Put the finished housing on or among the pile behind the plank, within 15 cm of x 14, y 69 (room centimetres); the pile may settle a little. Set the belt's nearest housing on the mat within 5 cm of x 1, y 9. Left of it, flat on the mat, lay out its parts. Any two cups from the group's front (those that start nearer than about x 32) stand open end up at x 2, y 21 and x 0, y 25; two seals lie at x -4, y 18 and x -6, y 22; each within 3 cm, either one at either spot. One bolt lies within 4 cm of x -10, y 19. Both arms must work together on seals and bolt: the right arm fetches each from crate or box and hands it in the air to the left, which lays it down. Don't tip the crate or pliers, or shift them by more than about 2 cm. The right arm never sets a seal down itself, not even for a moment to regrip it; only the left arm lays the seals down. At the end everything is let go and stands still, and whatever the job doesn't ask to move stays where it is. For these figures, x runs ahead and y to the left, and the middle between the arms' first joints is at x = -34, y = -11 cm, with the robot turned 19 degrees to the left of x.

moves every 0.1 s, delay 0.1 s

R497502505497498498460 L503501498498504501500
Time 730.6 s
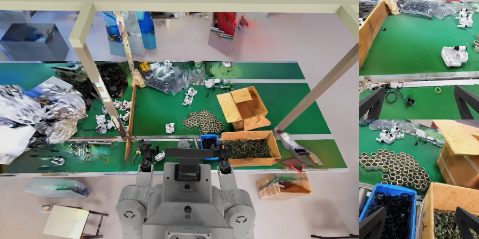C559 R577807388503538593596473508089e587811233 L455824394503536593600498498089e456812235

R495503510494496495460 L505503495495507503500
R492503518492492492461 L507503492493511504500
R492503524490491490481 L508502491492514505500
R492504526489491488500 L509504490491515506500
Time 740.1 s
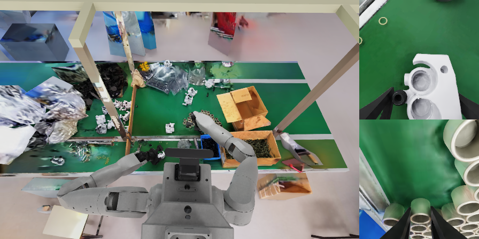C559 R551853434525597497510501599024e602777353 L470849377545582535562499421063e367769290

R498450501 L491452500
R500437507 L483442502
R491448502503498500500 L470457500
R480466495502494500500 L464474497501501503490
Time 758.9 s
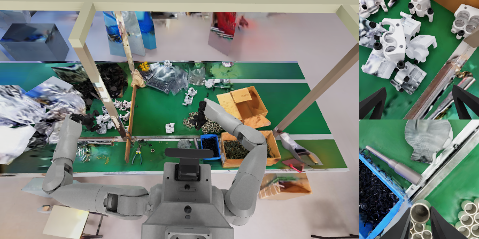C559 R539829424482589457432520570025e611754363 L355815425533587536562509422084e359747301

R464500480 L505505459497510507500
R478501487 L502504473498507505500
R477501487 L505504473497507504500
R472501486 L511505471498508504500
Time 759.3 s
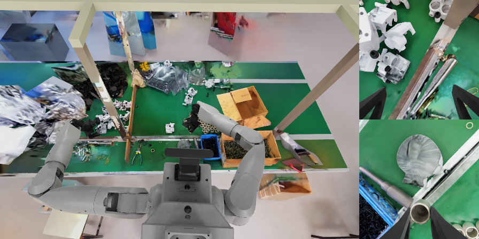C559 R527829418482589458431519570025e608755364 L357816413530590531552512415084e354734293

R466500482 L516506461496511506500
R474500486 L506503473496507505500
R474501485500499502490 L509500478498507504500
R472501485 L517501477499508505500
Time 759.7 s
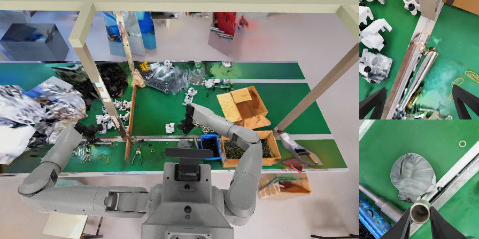C559 R517829413482589458431519570025e604756365 L361818402528593525542512410084e352722289

R468501482 L524501467497511506500
R476500487 L514501478497507504500
R472499486501499501490 L514499482498507504500
R471500485 L519500481498508505500e502474502
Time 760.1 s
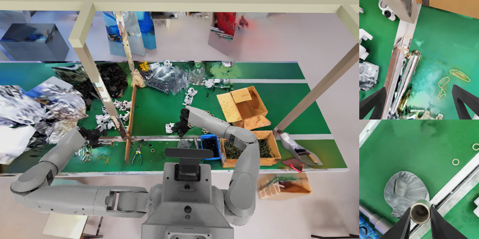C559 R507829408481589458431518570025e600758366 L369818393526594521531512406084e352712288

R467501482 L528500474497510505500e502469502
R476501486500500501504 L518502479497507504500e502478502
R473500485 L514502482498506504500
R471500484500500501490 L512502486499505504500
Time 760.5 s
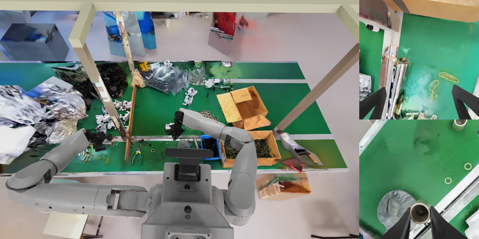C559 R497829403481589459431518571025e595760367 L377818386523596517521512403084e352704288

R467501483 L516501483498506504500
R475500487 L511500488498505502500
R474500485500499501504 L502501494
R470500484 L497502497
